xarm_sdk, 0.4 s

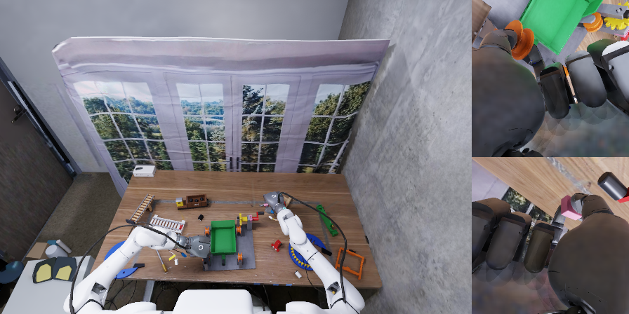R 635 -204 153, 29 -5 -96, -95 8 -29, 9, tips -66 -153 222, -66 -169 224, -35 -148 128, -15 -150 123, 1 -156 117. L 390 126 127, 49 3 -87, 9 -100 2, 18, tips -55 157 218, -55 183 219, -27 155 120, -5 155 118, 13 161 109. Camera -129 -55 1312, 70 1 -71, 1 -100 -1
right.set_servo_cartesian([635.5, -204.4, 152.7, -162.9, -1.3, -95.3])
right.set_gripper_position(82)
right.move_thumb(-66.2, -152.7, 222.2)
right.move_index(-65.9, -169.2, 224.1)
right.move_middle(-34.6, -147.6, 128.2)
right.move_ring(-14.8, -149.8, 122.6)
right.move_little(1.1, -155.9, 117.4)
left.set_servo_cartesian([390.1, 125.5, 126.8, 179.0, -29.4, 5.8])
left.set_gripper_position(157)
left.move_thumb(-54.8, 156.7, 217.9)
left.move_index(-54.6, 182.6, 218.8)
left.move_middle(-27.1, 155.1, 119.9)
left.move_ring(-5.1, 154.7, 117.7)
left.move_little(13.2, 160.9, 108.9)

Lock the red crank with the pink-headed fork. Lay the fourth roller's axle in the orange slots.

right.set_servo_cartesian([631.2, -189.0, 181.8, -155.8, -9.9, -86.0])
right.set_gripper_position(0)
right.move_thumb(-66.3, -152.5, 222.4)
right.move_index(-65.7, -168.8, 223.9)
right.move_middle(-34.6, -147.7, 128.1)
left.set_servo_cartesian([380.4, 112.4, 96.1, 178.9, -29.7, 3.9])
left.set_gripper_position(0)
left.move_little(13.2, 161.0, 108.8)
